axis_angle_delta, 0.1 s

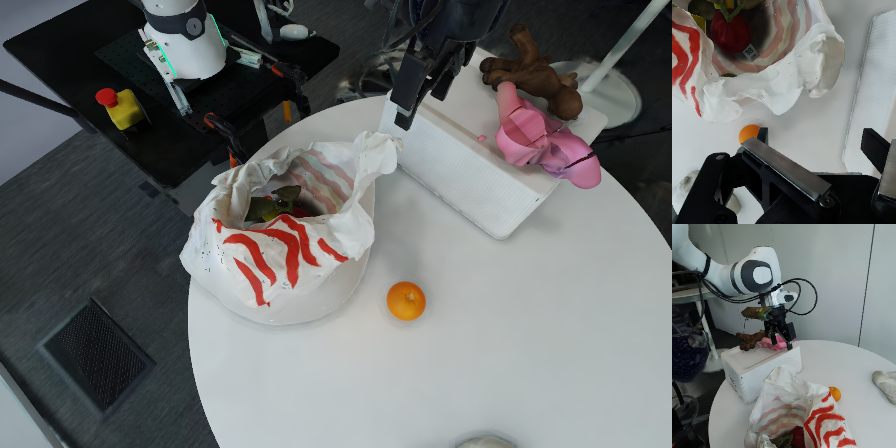R 589 23 294, -1 -13 -99, 1 99 -13, 88. Camera 723 -310 614, -30 34 -89, 75 66 0

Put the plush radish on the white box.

position: -4.3 -3.4 -1.2; rotation: -0.30 0.06 0.95 3.8
